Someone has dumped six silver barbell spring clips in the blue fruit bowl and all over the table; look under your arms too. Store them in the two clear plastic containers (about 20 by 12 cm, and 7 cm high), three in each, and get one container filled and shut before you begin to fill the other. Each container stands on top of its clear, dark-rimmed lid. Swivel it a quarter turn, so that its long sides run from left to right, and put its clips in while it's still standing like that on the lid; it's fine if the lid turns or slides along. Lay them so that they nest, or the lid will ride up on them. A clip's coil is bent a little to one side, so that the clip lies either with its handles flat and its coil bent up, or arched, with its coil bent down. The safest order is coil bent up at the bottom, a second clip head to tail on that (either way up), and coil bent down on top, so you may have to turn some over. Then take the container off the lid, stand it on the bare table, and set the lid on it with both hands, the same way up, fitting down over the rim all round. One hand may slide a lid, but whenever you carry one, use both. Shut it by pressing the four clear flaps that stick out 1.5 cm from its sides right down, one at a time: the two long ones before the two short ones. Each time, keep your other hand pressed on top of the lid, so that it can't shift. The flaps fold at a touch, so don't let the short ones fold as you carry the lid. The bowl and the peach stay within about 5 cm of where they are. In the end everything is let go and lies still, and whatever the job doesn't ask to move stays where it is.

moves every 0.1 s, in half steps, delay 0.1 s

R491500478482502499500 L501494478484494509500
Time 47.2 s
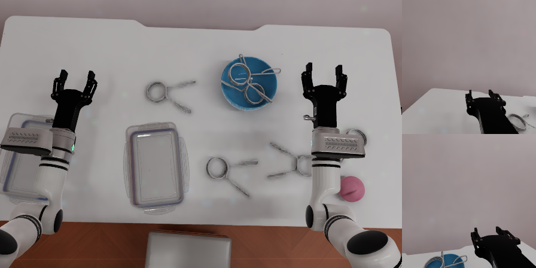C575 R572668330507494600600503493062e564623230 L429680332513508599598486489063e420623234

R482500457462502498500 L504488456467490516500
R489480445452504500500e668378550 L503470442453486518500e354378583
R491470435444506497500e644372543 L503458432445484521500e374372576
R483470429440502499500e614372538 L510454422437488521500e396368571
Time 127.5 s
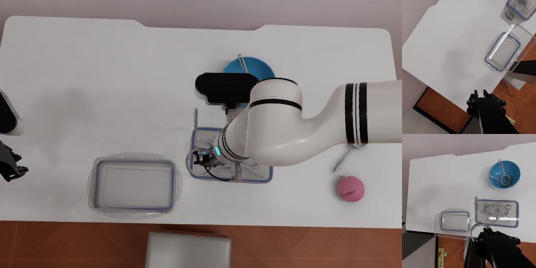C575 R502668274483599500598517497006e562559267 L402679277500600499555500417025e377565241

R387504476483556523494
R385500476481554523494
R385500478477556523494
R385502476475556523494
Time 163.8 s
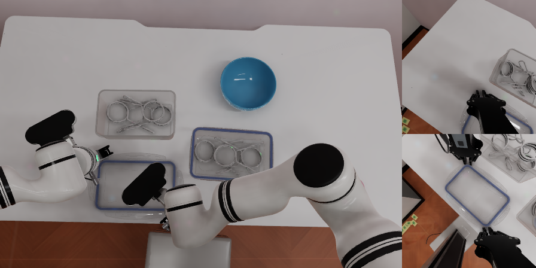C575 R486712251492600501572505569012e537600258 L435712287491597521587497549015e401607246

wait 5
R500504498
R500506498
R500506498
R500504498
R500504498
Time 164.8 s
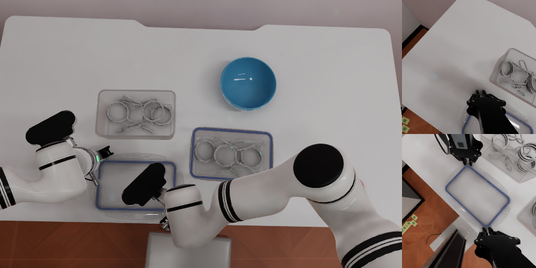C575 R486712251492600501572505569012e537600258 L436712286492597521587497549015e401607246

R500504498
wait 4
R502500496
R502498496
R504498492
R506502492
R506506496
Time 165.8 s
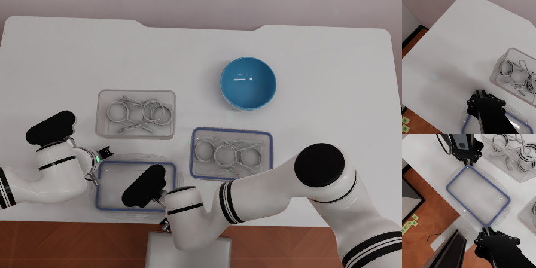C575 R485711250491600501572506569012e537600258 L436712286492597521587497549015e401607246

R504506498
R500504500
R496502502
R496502502
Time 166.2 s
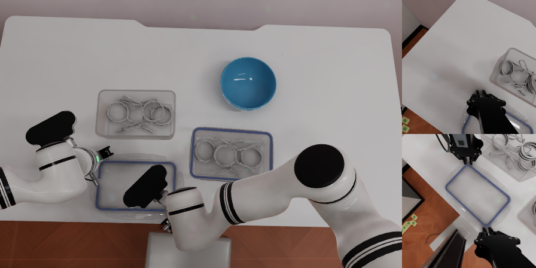C575 R486712250492600501572505569012e537600258 L436712286492597521587497549015e401607246

Re494492504
Re494492504
hold
hold
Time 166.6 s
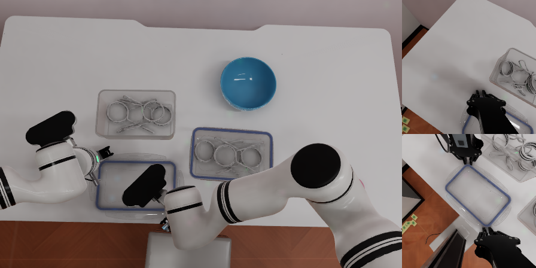C575 R486712250492600501572505569012e536599258 L436712286492597521587497549015e401607246

hold
hold
L502500500
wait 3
R494500504 L508500494
R494498506 L508498494
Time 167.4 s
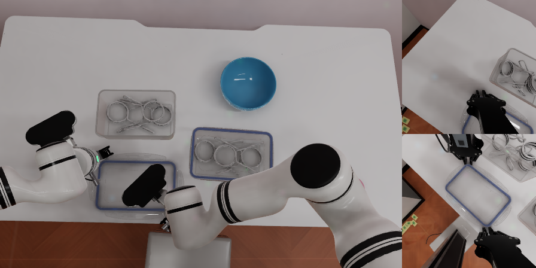C575 R485712250492600501572505569012e536599258 L435712286491597521587497549015e401607246

R492492506 L510494492
R494486506 L512490493
R494472506 L512474495
R494458508 L512460495
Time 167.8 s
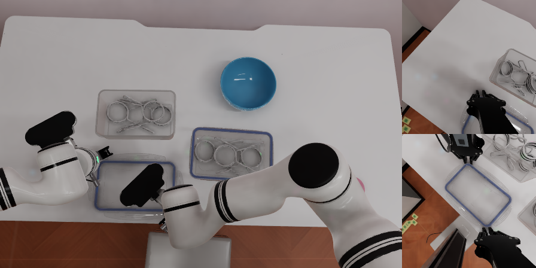C575 R485711250493600500572505569012e535598259 L435710286490597522587498549015e401607246

R493446512 L512450495
R495440514 L512444495
R495462514 L512466495
R495486514e500482508 L512490495
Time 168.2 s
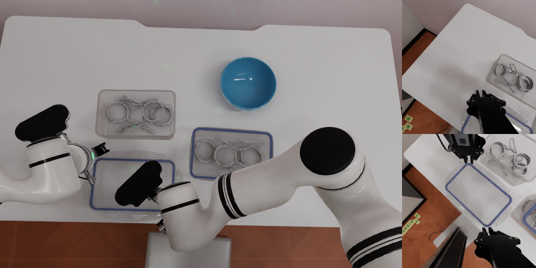C575 R485701250493600500572506569013e536593262 L436700286490597522587498549015e398604248

R494496510e498488504 L512500491
R494496510 L512500491
R494498510 L512502491
R494498510 L512502493
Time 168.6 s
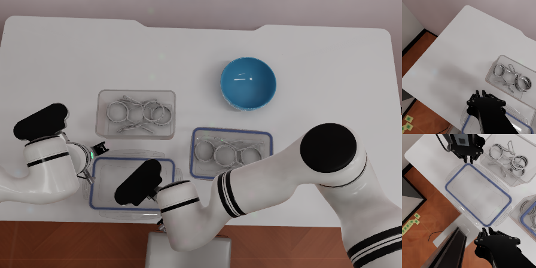C575 R485701250493600500572505569013e536591262 L436700286490597522587498549015e398603248

R494496510 L512502493
R494496508 L512502493
R494496508 L512502493
R492498510 L512502493
R494498510 L512502493
R492498510 L512502493
R492496508 L512502493
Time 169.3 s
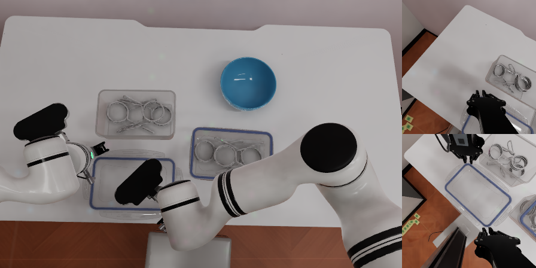C575 R485701250493600500572505569013e536591263 L436700286490597522587498549016e398603248

R492496508 L512502493
R492474510 L512480495
R493452514 L512458499
R494450544 L511454527500500498500
R497458568 L512462549
R497474554 L510478535
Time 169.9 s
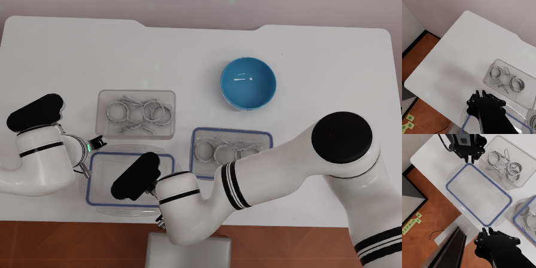C575 R485694254493600499571506570013e537586265 L436693290490597522587498549016e398600251

R497486556 L510492537
R495490568 L510498551
R496490586 L514492573
R495492558 L514496545
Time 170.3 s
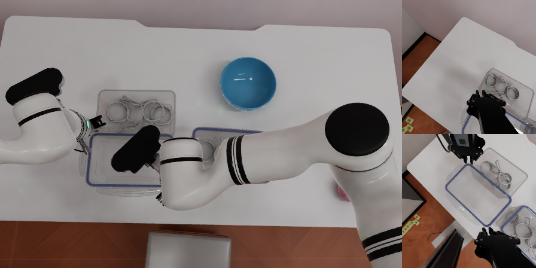C575 R485691265493600500571505570013e539584266 L435690301489597522587498549016e401596256

R497494558502502502500 L516500545
R497496568 L513504553498498496500
R496498580 L517502569
R494498550 L516504543
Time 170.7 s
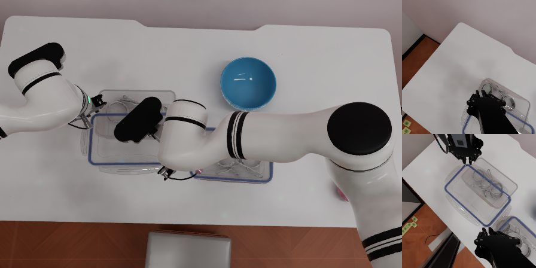C575 R486691279493600501571505570013e538584265 L435690313489597522587498550016e406595260

R494502548 L518508543
R493506560 L517512555
R493506562500502502500 L519510559
R492510540 L518514539
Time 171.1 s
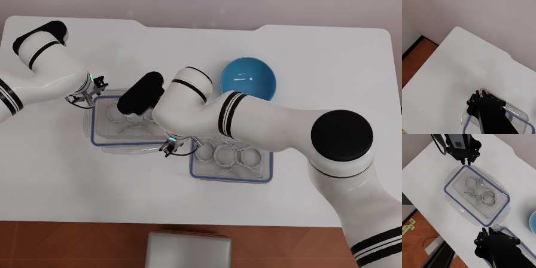C575 R487691291493600501571505570013e534586264 L435691324489597522587498550016e415594264

R489516527 L517520527
R489516513 L517520513
R488514499 L518516501
R488510495 L516514495
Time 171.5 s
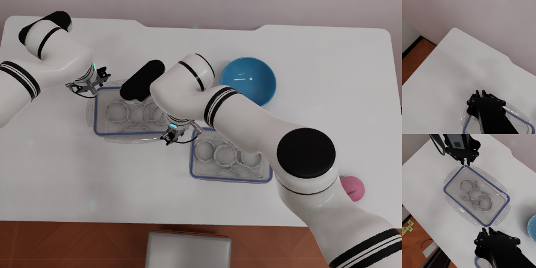C575 R487695296493600501572505570013e526589260 L436694330489597522586498550016e423594266

R488508499e496504496 L516512495
R488506501 L514510497
R488506501e498504498 L514510497
R488502501e502500500 L514508497
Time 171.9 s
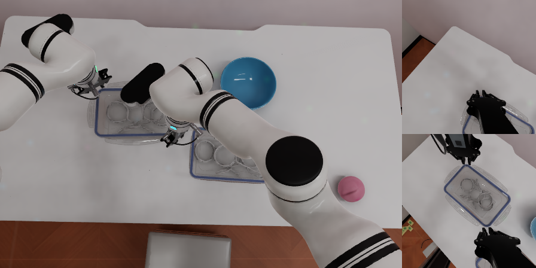C575 R487697296493600500571505570013e524591258 L436696330489597522586498550016e424595266

R490500502e506498504 L516506495
R490500494e521496511 L515506487
R489500487e531494518 L513504481
R487500473 L510506462
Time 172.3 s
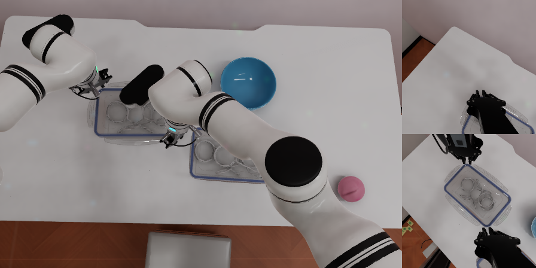C575 R486697294493600500572505570013e525591259 L436696329489597523586498550016e423595266

R487496469 L506504450
R488496457 L505504438
R488496455 L501506432
R486496455 L501504432
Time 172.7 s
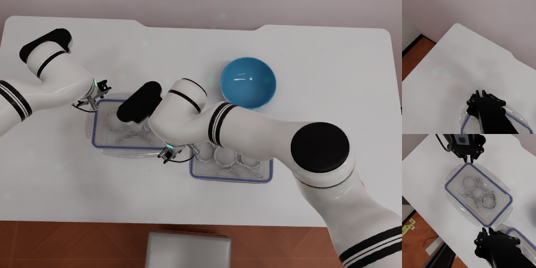C575 R485697285493600500572505569013e531589262 L436696321490597523586497551016e414597263

R486496461 L501504438
R489496473 L502506452
R489496481 L504504460
R491496484 L504504462
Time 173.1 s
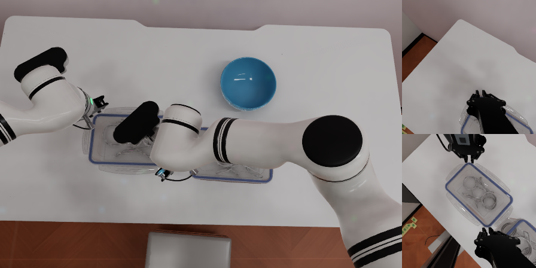C575 R484697276493600500572505569013e534587264 L435696312490597523586497550016e407598259

R491496488 L504506464
R490496492 L505504470
R490496500 L505504478
R490496500 L507504480
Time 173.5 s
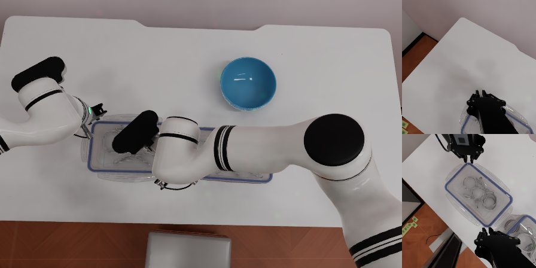C575 R484697272493600499572505569013e535587264 L434696308490597523586497550016e404598257

R490496498 L507504478
R490496498 L507504478
R496494510 L511504488
R499494518 L514502497
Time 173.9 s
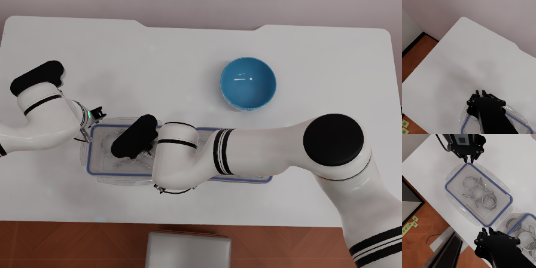C575 R484697270493600500571505570013e535587264 L434696306490597523586497550016e403598256

R497494516 L514502497
R496496510 L514502495
R494496508 L512502493
R494496508 L512502493
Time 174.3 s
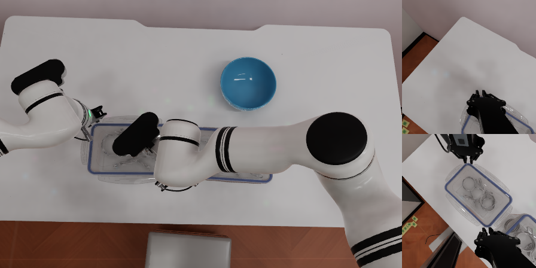C575 R484697271493600500571505570013e535586264 L434696307489597523586498551016e404598256

R494496508 L512504493
R494496508 L512502493
R494496508 L512502493
R494496508 L512502493
R498496504 L512502493
R502496500 L512502493
R508498498500500500500 L508502496
R510498498 L500502502
R506468500500506500500 L492502508502500502500
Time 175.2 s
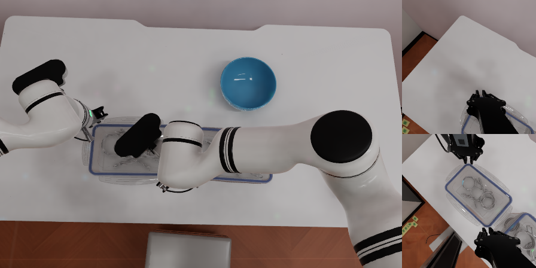C575 R485697270492600500571506570013e537585265 L435696306491597522587497550016e404598257

R504440504500512500500 L486500509
R493454522500534504500 L485472511500502504500
R486484533500554506500 L487444511498504502500
R482500535498560506500 L505456518490522500495
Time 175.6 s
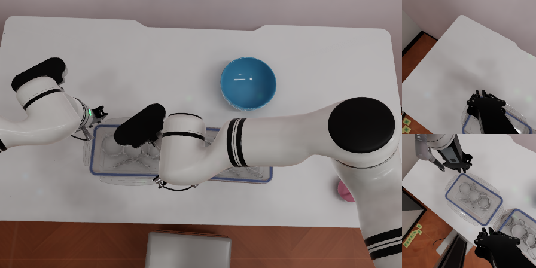C575 R484689272490600501583508555013e539581266 L435693306491597521587497549015e404597258

R478502531496560508500 L523486517482540499495
R477502525494560508494 L537502522480542497495
R477502525494560508494 L543506518478544493500
R477502527494560510500 L543506516478544491492
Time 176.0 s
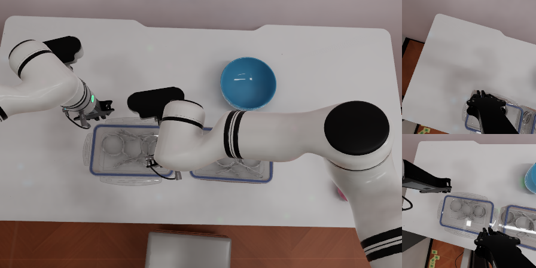C575 R479689279486599503598514513008e538583266 L442691308498600509598500521008e410592263

R477502527492560510500 L541506516480542491494
R477504527492560510500 L524504509488522495500
R477504525490560510500 L504502504
R481516519492546508495 L490500502
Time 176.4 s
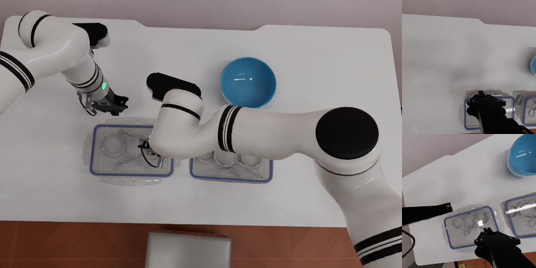C575 R474690286480598506592520468005e536585265 L450692310505600497600495498000e422591268

R487530513494534506495 L490500502
R492522500496516504500 L492500502
R496508496 L490500502
L492500502
